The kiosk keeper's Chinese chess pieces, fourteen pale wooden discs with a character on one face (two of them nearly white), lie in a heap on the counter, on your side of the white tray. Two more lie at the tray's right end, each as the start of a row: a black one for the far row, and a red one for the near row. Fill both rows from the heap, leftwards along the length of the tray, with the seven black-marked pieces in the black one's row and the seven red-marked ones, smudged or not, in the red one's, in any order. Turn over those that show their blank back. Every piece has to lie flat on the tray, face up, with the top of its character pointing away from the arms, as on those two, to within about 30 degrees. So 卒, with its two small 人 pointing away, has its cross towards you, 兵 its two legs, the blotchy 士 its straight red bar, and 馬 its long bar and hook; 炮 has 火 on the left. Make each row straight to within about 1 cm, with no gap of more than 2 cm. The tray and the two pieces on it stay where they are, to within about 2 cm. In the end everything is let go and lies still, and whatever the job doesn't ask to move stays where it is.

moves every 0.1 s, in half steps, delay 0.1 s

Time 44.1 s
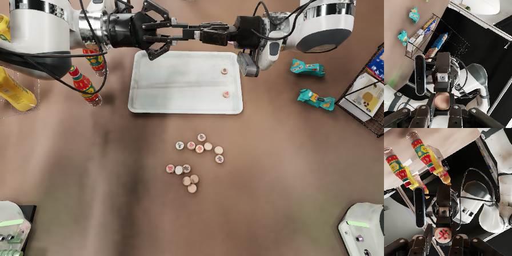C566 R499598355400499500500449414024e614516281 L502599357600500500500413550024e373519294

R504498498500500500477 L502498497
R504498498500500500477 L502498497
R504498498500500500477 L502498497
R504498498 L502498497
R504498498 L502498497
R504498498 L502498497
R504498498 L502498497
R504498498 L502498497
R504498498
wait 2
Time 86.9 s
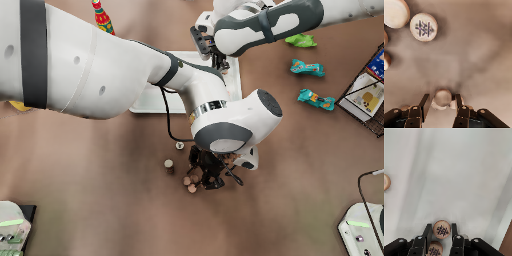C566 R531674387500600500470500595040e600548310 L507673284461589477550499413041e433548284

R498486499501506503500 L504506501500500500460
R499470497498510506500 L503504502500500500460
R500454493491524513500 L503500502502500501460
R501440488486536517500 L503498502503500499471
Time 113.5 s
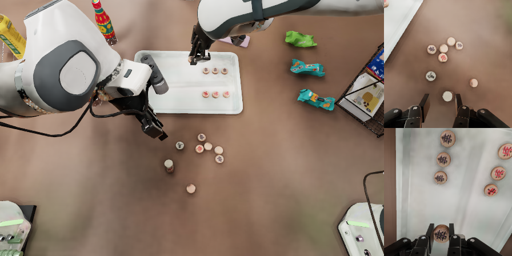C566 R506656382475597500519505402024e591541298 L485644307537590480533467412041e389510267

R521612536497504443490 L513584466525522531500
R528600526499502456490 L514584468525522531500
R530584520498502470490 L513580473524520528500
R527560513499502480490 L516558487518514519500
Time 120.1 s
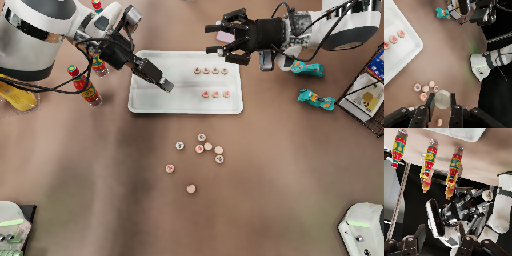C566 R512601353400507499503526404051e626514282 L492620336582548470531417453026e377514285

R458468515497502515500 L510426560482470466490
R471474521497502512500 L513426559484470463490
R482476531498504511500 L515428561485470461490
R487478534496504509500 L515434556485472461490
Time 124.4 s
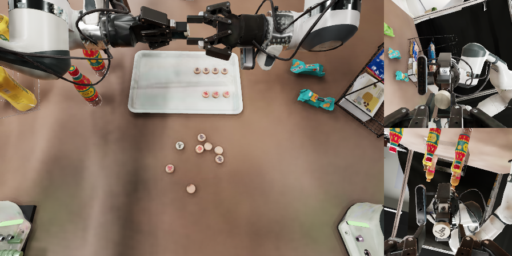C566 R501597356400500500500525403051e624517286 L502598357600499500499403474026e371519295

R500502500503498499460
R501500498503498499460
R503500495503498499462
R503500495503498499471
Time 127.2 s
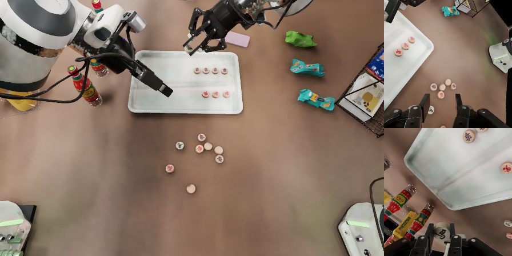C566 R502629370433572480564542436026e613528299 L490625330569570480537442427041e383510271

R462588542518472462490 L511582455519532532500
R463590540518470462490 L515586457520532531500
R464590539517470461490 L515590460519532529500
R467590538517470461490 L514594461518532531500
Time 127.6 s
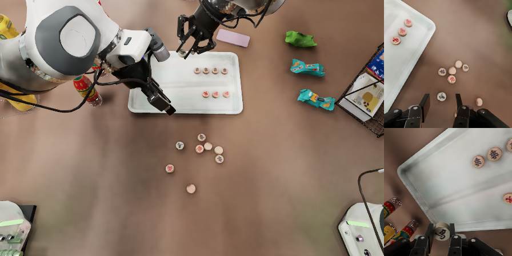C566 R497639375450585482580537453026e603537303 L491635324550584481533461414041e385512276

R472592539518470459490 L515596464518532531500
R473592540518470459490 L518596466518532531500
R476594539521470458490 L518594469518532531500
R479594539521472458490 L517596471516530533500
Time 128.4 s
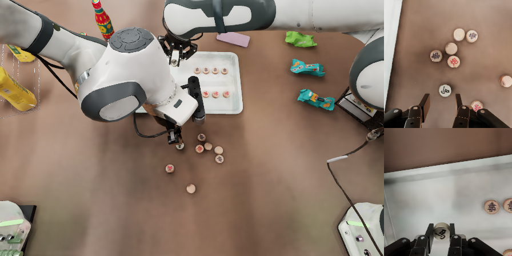C566 R490662384487599495598513488026e582563306 L497658313517598493510491401041e401520285

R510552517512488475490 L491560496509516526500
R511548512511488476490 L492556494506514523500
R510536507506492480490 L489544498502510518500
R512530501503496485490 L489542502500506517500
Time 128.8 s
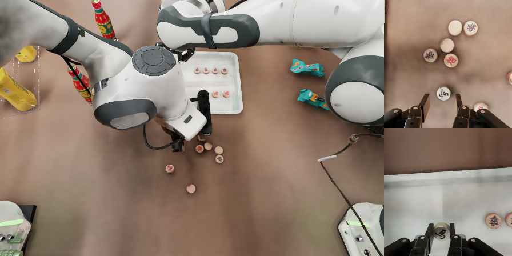C566 R490668387495600501600505494026e579570305 L498664311509600498503498400041e406523286

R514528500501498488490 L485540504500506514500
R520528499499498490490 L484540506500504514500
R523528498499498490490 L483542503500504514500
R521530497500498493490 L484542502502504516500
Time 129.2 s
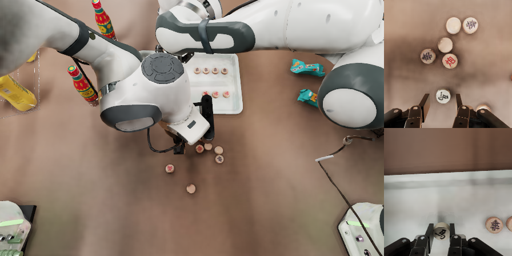C566 R491670387496600501600504494026e578572305 L498666311506600499501499400041e408525286

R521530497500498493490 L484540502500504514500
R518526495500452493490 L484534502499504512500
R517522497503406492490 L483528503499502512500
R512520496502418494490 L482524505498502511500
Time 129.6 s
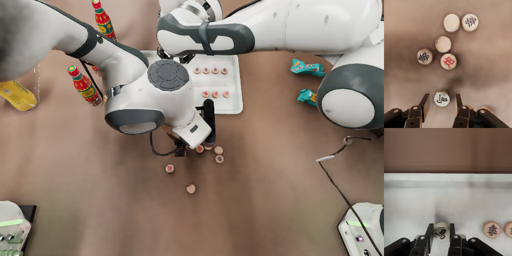C566 R492671387498600502600502506026e578573305 L498669311504600500500500400041e410526287

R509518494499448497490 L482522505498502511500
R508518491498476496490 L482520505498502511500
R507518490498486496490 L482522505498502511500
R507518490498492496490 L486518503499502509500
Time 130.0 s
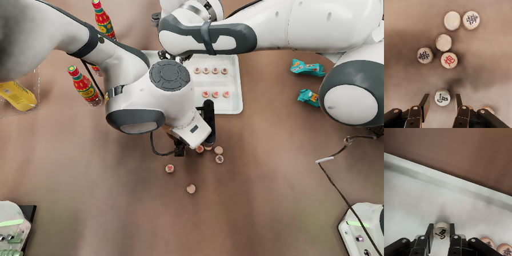C566 R493671388498600502595501532026e579573306 L498669311502600500500500400041e410527287

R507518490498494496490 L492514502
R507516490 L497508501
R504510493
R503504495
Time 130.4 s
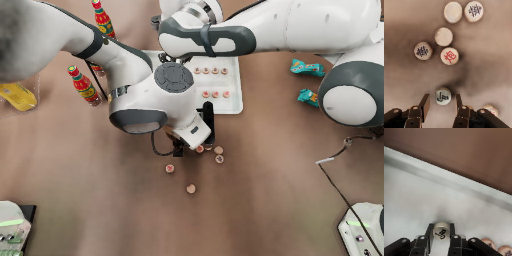C566 R493674387499600501594500535025e579573306 L496672311499600500500500400041e411528288

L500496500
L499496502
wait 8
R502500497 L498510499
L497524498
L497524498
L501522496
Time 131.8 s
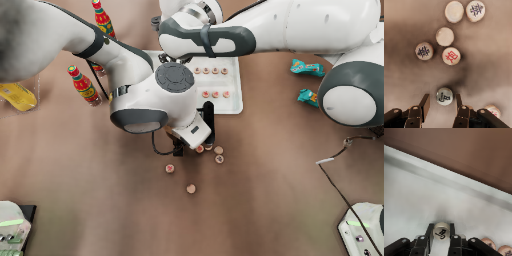C566 R494674387499600501594500535025e579573306 L496673312499600500499500400041e412528288

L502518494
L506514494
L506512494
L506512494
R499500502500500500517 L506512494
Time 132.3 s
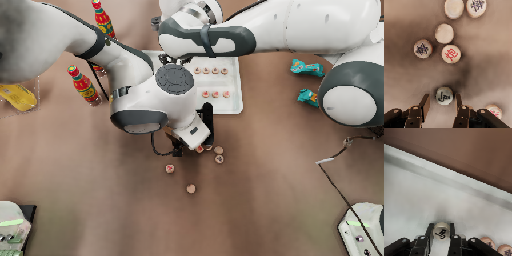C566 R494674387500600501594500535025e579573306 L495674312498600500498500400041e412529288

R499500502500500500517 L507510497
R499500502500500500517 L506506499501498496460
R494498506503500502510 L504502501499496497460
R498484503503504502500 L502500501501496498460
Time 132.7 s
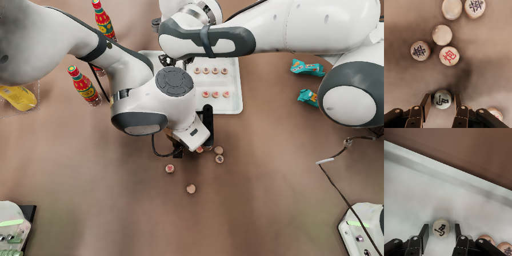C566 R494674386501600500594499535042e579573306 L496675311499600500498500400034e413529289

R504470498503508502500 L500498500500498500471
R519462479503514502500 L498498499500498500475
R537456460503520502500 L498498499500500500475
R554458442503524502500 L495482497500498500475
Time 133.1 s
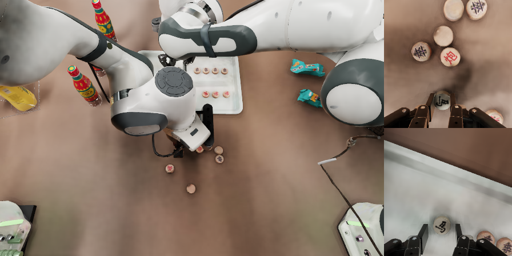C566 R495672384501600500595499531043e579568305 L496675311500600500499500400025e413529289

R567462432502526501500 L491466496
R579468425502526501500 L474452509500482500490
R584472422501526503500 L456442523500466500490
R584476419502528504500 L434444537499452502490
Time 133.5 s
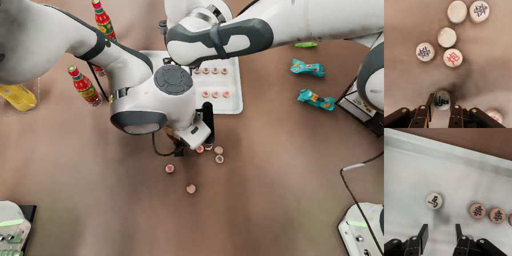C566 R501670376502600500598498522043e582555302 L496673313500600500504500400025e412528288

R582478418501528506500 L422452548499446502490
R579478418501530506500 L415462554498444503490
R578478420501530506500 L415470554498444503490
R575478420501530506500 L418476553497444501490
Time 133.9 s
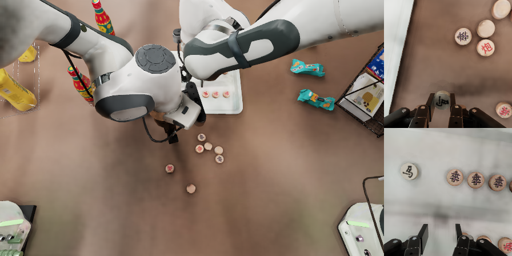C566 R511669364502600500599498510043e587542296 L488668321501600501530501404025e406524287

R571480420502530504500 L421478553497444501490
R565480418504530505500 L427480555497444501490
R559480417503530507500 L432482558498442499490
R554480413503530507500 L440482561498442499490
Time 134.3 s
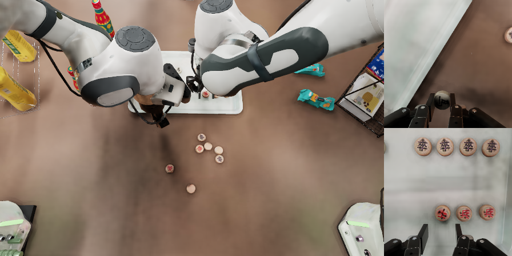C566 R521669351503600499600497497043e592532289 L476667333499600501559501419025e402522287

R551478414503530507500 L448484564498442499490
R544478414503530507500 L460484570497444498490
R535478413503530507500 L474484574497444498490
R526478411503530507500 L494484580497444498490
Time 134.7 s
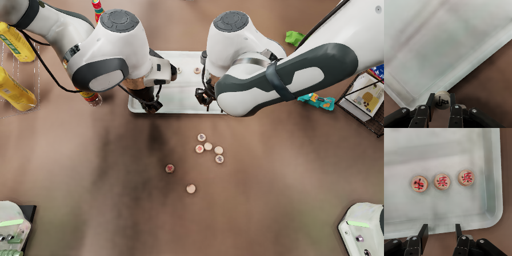C566 R527669338503600499599496484043e595525283 L469665344500600502579501439025e400522288

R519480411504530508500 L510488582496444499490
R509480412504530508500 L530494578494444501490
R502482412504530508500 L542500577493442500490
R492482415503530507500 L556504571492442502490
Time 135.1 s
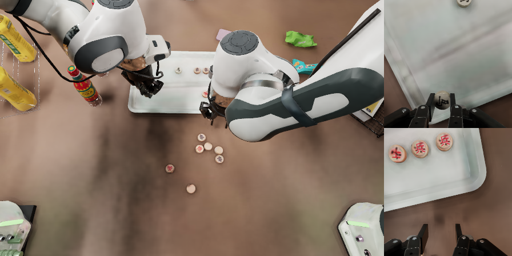C566 R529668325503600499597496474043e597521277 L469663356501600504592501461025e401524291

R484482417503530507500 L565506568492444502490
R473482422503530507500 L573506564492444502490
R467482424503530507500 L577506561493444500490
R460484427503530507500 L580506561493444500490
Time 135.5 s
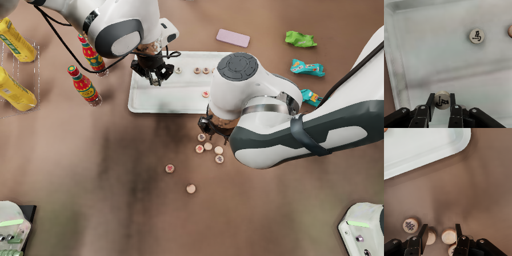C566 R527668311504600499593496463043e597519271 L477662366501600503599500489025e406530295

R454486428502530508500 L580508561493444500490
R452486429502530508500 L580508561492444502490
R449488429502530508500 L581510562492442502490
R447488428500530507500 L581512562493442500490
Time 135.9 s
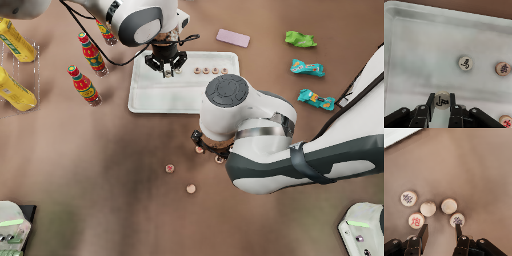C566 R520668298504600500587496450043e595518266 L488662376500600503598499522025e414539300

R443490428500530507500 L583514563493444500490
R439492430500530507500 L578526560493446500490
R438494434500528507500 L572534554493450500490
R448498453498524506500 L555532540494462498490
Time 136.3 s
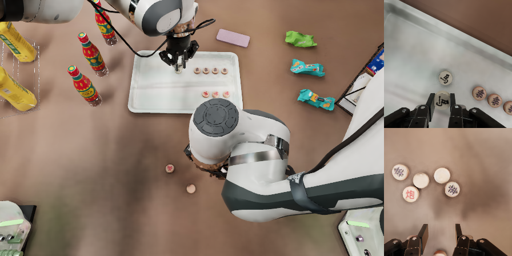C566 R514667286503600500580498440043e593519262 L498664384499600503588499548025e420550303

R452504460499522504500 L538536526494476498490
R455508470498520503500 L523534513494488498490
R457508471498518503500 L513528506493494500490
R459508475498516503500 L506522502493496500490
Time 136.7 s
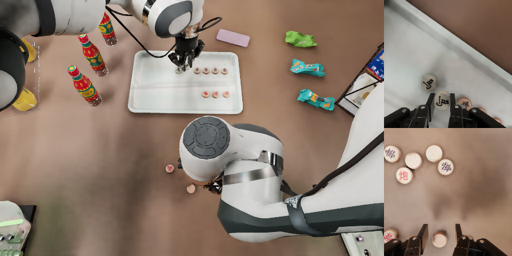C566 R510668280502600501576499435043e591519260 L502669387499600503583499556025e424559305

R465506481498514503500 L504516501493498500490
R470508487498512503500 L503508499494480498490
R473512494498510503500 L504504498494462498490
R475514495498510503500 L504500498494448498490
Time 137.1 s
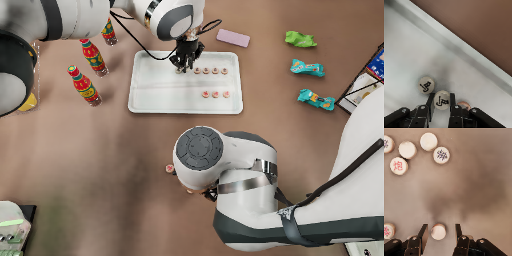C566 R508669277503600500574498432043e589521259 L502672388499600503578499562025e425561306

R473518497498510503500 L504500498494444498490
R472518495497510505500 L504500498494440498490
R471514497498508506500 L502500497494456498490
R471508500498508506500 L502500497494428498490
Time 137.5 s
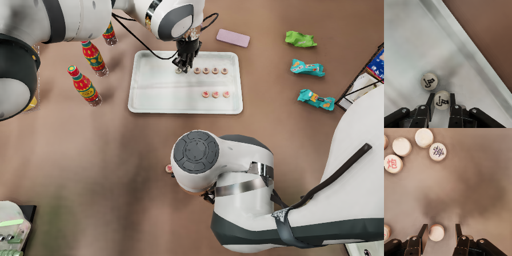C566 R508671276504600500572497431043e587522259 L502671388499600503558498581025e426561305

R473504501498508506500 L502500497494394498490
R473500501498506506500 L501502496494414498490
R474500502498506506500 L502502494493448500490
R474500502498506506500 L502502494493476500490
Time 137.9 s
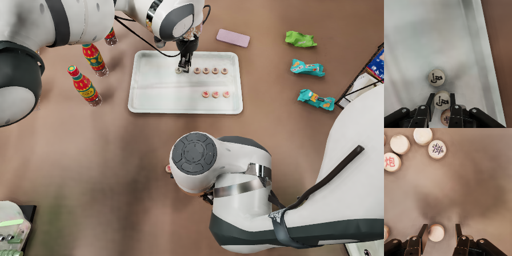C566 R508672276504600500572497431043e587522259 L502671388499600503524497597025e427561303

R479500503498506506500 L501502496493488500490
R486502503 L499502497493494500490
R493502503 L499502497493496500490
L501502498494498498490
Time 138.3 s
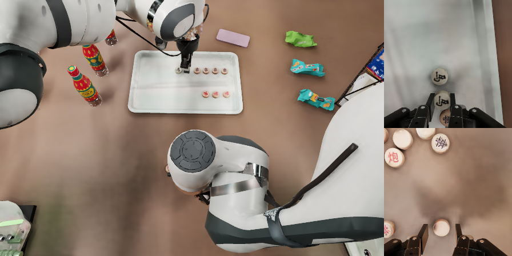C566 R505672276501600499570499429043e586523260 L502671387499600502517498599025e427562303

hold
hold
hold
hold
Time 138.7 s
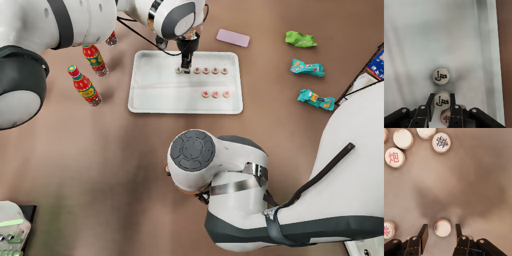C566 R505672276501600499570499429043e586523260 L503672387499600500516500599025e428563304

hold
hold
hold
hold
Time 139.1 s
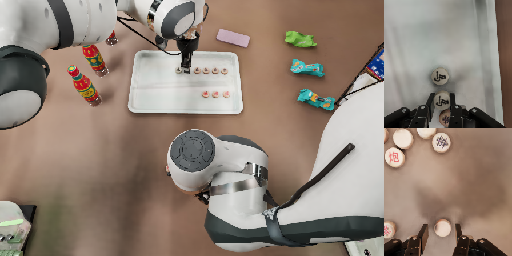C566 R505672276501600499570499429043e586523260 L502672388500600500515500599025e428563304

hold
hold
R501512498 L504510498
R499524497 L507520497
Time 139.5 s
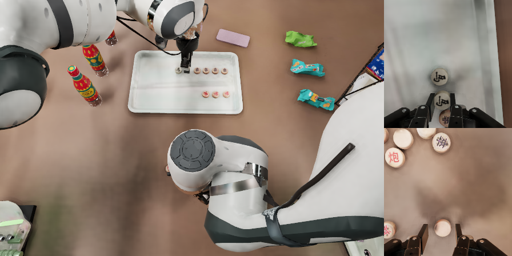C566 R505672276501600499570499429043e585523260 L502672388500600500516500599025e428563304

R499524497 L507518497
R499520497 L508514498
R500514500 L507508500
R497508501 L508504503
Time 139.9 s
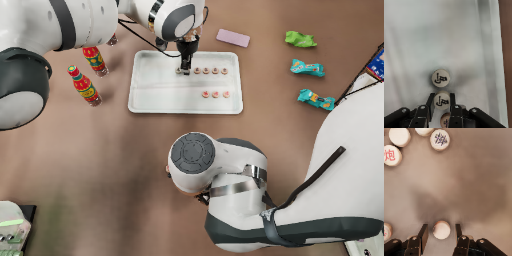C566 R505674275501600499570499429043e584524260 L502674387499600499516501599025e428564304

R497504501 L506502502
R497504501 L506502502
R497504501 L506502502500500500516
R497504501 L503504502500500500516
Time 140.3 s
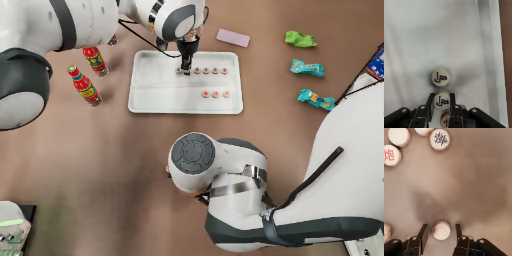C566 R505675276501600499570499429043e584524260 L503674387499600499517501599025e428565304

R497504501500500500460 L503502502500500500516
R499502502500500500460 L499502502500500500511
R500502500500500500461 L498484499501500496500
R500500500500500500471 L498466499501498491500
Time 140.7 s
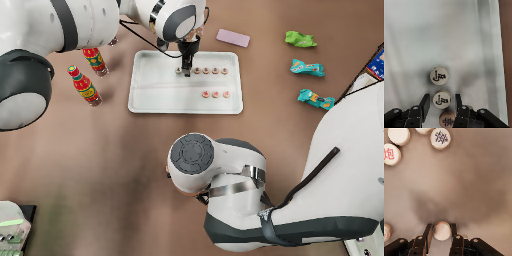C566 R504675276501600499570499429024e584525260 L503674387500600499517501599041e427565304

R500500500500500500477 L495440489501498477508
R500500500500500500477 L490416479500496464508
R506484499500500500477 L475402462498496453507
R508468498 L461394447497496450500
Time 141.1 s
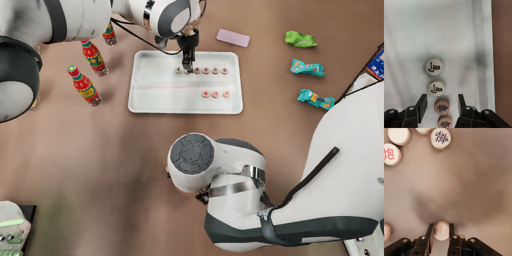C566 R504675276501600499570499429024e584524260 L507666390516599500514497599049e423557305

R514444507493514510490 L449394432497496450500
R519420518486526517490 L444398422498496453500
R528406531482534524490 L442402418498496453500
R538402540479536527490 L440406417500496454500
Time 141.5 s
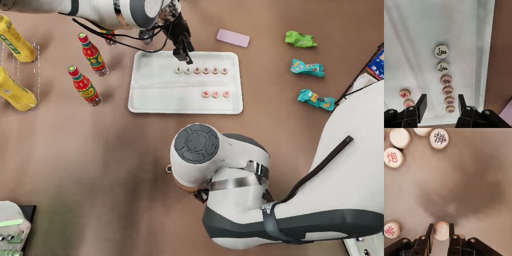C566 R503669278493600494561499421024e589521260 L505651385545589498510497599050e410541304

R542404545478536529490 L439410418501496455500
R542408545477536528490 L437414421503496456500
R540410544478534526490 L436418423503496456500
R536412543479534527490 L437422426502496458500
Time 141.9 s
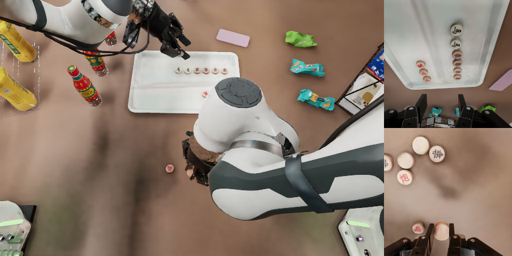C566 R505658286479597486544497410024e598516262 L503638379567575498507497600050e398530301

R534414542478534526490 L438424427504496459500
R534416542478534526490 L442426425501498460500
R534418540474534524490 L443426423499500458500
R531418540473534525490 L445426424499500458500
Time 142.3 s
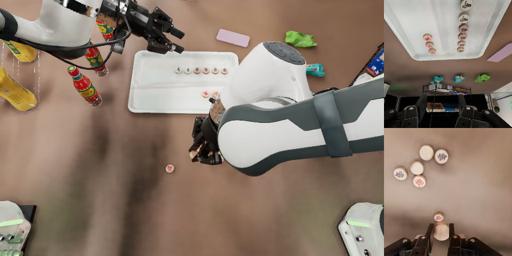C566 R506646295462591482524491403024e607512261 L499624373585553500503496600050e387522297

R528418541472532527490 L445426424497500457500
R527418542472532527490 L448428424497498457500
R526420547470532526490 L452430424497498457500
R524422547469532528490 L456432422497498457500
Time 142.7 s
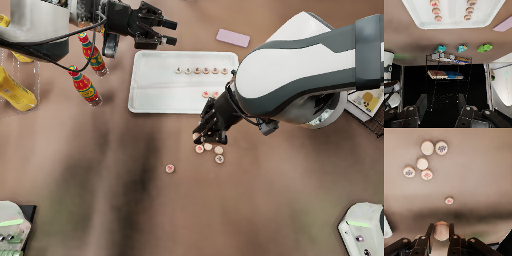C566 R508636304446582480506480402024e614510259 L495610367596528499502498600050e381517291

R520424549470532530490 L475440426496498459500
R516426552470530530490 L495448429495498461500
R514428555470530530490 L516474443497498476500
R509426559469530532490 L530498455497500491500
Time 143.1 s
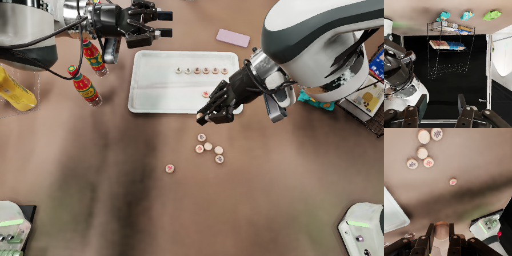C566 R510626315430569480489462408024e619509259 L495597360600500499501499600050e379515287

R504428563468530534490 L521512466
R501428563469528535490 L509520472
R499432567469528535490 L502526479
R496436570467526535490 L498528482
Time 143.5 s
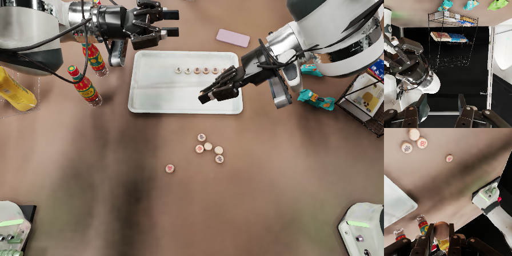C566 R511617326417554484480446418024e621509261 L498595358600498499501499600050e380515287

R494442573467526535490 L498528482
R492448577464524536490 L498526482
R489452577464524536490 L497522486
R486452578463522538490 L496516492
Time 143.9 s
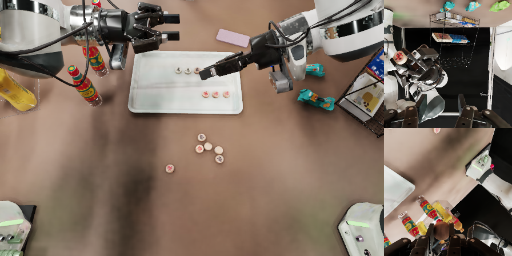C566 R511609337407536489480430432024e620510265 L498597356600499499501500600050e380515287

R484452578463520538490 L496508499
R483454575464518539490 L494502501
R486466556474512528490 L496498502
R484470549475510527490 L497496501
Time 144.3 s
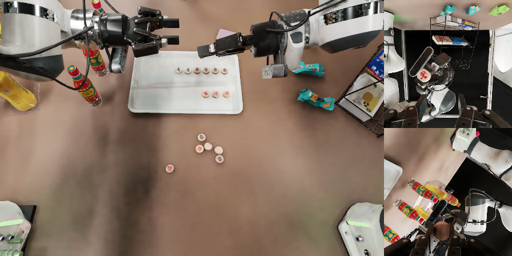C566 R509603348402518495487417446024e618512272 L498599356600500499501501600050e380515287

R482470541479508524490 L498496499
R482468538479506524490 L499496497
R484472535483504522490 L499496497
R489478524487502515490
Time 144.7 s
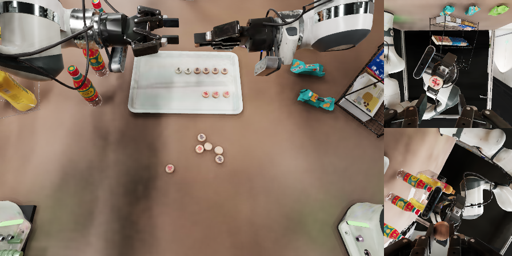C566 R506600353400508499494411455024e616514276 L498598356600500499501500600050e380515287

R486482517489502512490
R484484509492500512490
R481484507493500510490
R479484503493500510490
